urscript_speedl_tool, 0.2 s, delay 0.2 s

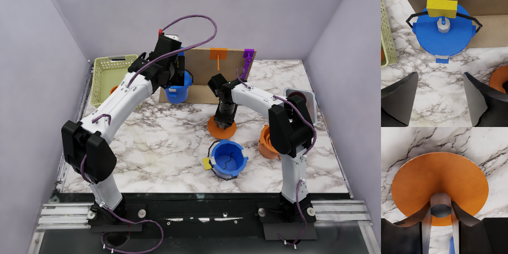R 141 815 471, 8 98 18, 93 -1 -36, 26. L -77 603 546, 4 65 76, 100 1 -6, 65. Camera 852, 0 87 49, 100 0 0

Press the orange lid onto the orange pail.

speedl(in_tool([0.012, -0.001, -0.074, 0.00, 0.00, -0.01]), a=5) # right
rq_move(255) # right
speedl(in_tool([0.000, 0.000, 0.000, 0.00, 0.00, 0.00]), a=5) # left
rq_move(67) # left
